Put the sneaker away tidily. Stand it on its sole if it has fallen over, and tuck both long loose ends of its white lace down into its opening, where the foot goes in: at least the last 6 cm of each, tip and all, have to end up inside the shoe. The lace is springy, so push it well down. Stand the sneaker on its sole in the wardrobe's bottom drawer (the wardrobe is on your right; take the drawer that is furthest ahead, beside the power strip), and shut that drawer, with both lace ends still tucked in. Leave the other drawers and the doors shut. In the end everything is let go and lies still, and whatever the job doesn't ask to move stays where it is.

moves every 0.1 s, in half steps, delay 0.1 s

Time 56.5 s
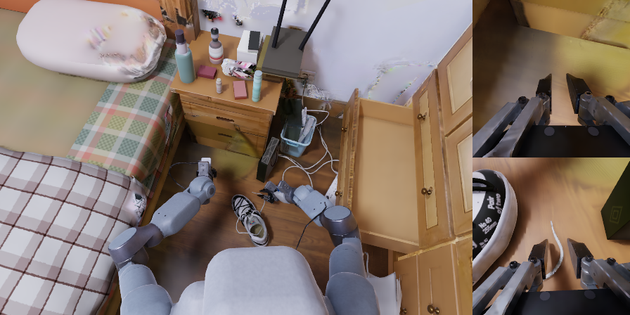C562 R539861387441574532548500588026e594734307 L475827408499574567600500501019e425740289

R506512500
R506510502
R500500500
R500500500500500500500
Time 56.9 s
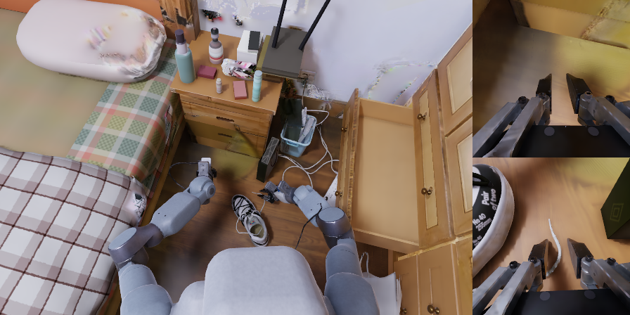C562 R539862388440573533548499588026e590737307 L475827408499574567600500501019e425740289

hold
hold
R502504500
R502508500
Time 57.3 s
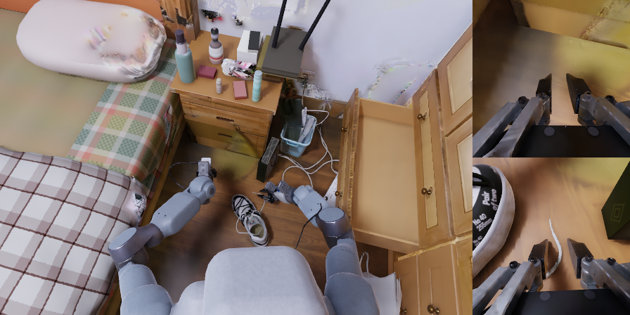C562 R539862388440573532547499588026e590737307 L475827408499574567600500501019e425740289

R502506500500500500473
R502506496500500500473
R502506494498500500483
R504504498
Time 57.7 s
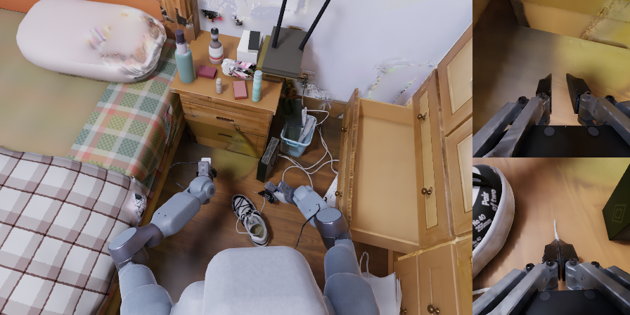C562 R539862388440573532547500588003e588738306 L475827408499574567600500501019e425740289

R504504498
R504504498
R504474496494506494498
R503444492489508491498
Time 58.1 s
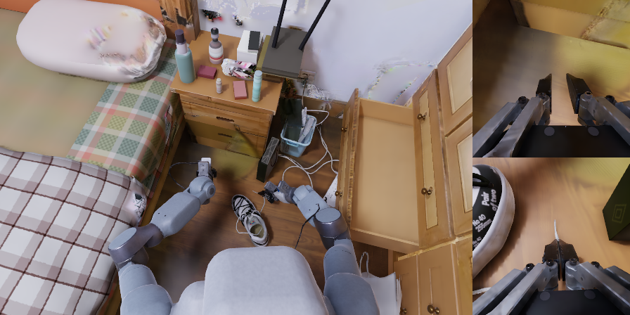C562 R539862388441574532548500588003e590736307 L475827408499574567600500501019e425740289

R489406483485508491498
R467388480484508493498
R467400454480508493498
R481420434479512490498e569446485
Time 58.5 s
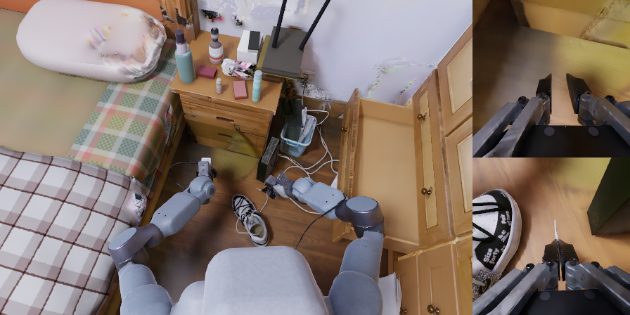C562 R542847385452583529557504582003e610719310 L475827408499574567600500501019e425740289

R485444425481510491498e556468478
R485456427482510493498
R491466433484510493498
R497466436485510491498
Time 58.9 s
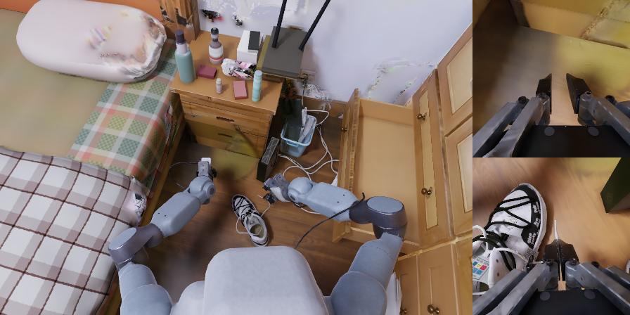C562 R542837371462590521565510576003e621711307 L475827408499574567600500501019e425740289

R499466436485510491498
R496468444486508493498
R494478466490506497498e503468514
R496482474492506497498e497464520
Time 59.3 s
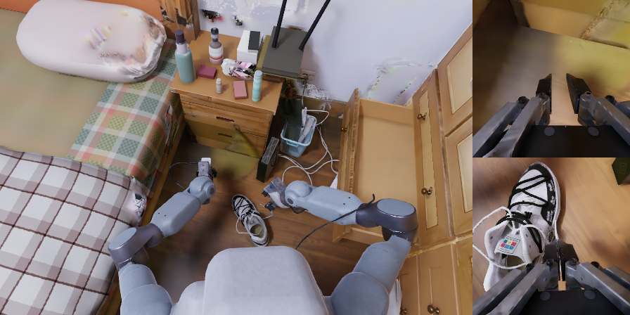C562 R543832359469594513571513569003e625708305 L475827408499574567600500501019e425740289

R504484476494504494498
R498486470494502496498
R500488476494504496498
R499488482494504498498e492466522
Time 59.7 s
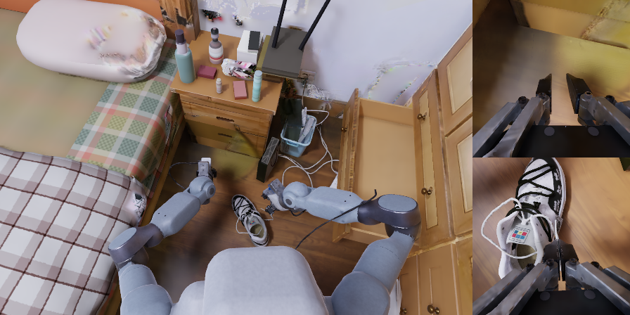C562 R544830353474596510574514566003e625703307 L475827408499574567600500501019e425740289

R497488488e488458527
R503490492498500498498
R501494488496502496498
R497492488
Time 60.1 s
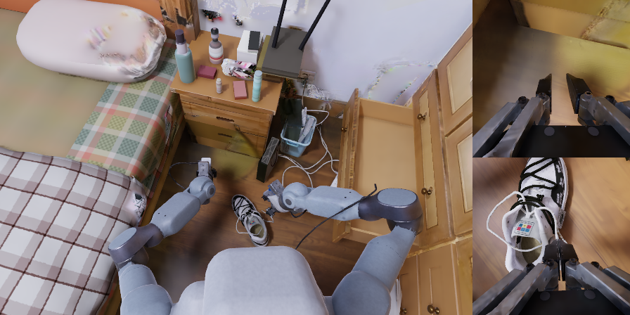C562 R545828350476597507575514564003e624698310 L475827408499574567600500501019e425740289

R495492490498502500498e484468521
R496494496e484468521
R502496506
hold
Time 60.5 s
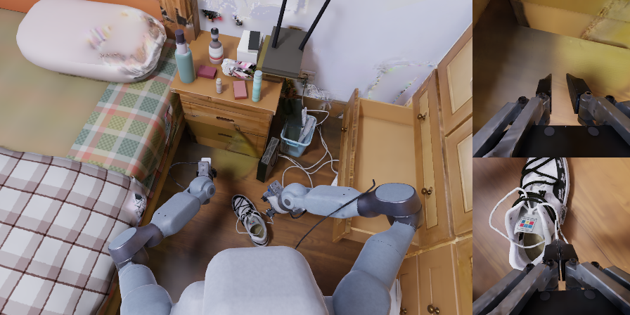C562 R545828348477597506576514563003e623695312 L475827408499574567600500501019e425740289

R496498502
hold
hold
hold
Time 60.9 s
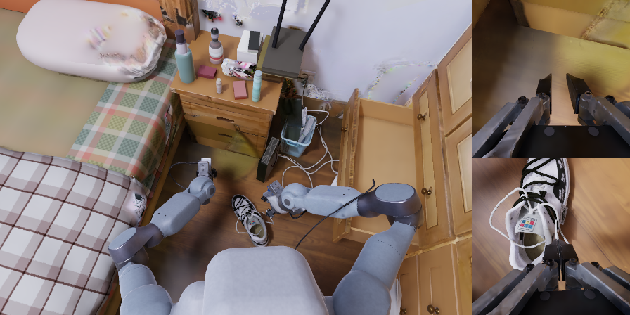C562 R544827348477597506576514563003e623695312 L475827408499574567600500501019e425740289

hold
hold
R500496476494506496498
R500494450489510491498
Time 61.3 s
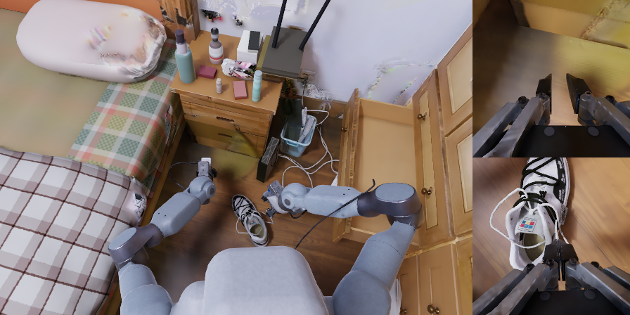C562 R544827348477597506577514562003e623694313 L475827408499574567600500501019e425740289

R485500433488508493498
R475508430492508495498e479494519
R479508450494504498498e474484522
R482520471
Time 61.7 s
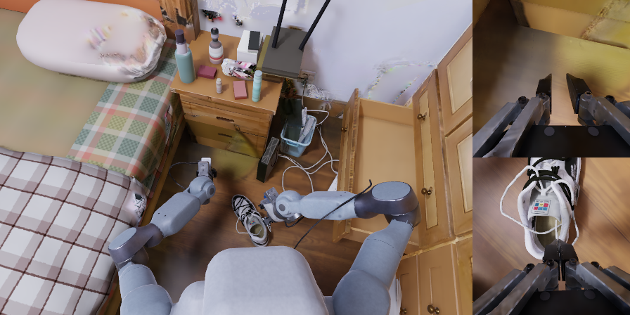C562 R541828336482598500582515555003e620695314 L475827408499574567600500501019e425740289

R477534480
R475550478
R481554491e459528519
R486556505e459526517
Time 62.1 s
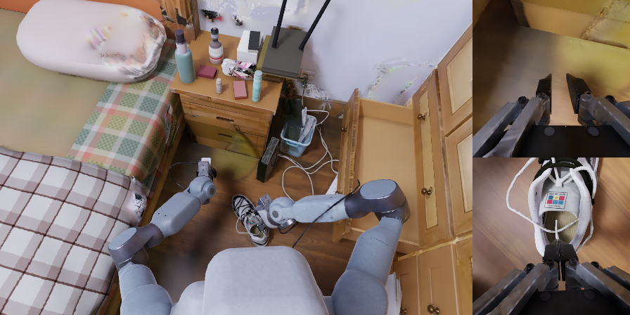C562 R536835332482598500582515556003e615698317 L475827408499574567600500501019e425740289

R487556509502500500498
R489558509506500506498
R489556509507502513498
R493552508509502515498
